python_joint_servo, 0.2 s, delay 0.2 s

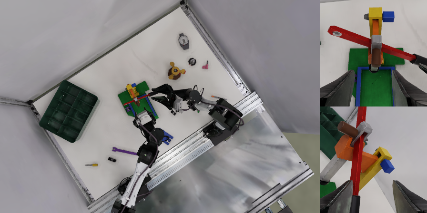R joints 18 97 29 88 -45 -26, 350 -78 228, 42 88 24, 62 -46 63, 49. L joints -58 82 70 -13 -48 -20, 310 27 290, 95 -13 -28, -13 -99 2, 42. Camera 205 -15 1425, 6 -4 -100, -56 -83 0
right.servo_j([0.311, 1.697, 0.506, 1.532, -0.786, -0.453])
right.gripper.move(0.049)
left.servo_j([-1.020, 1.436, 1.225, -0.232, -0.842, -0.352])
left.gripper.move(0.042)

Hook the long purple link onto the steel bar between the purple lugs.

right.servo_j([0.310, 1.521, 0.413, 1.354, -0.782, -0.455])
left.gripper.move(0.043)
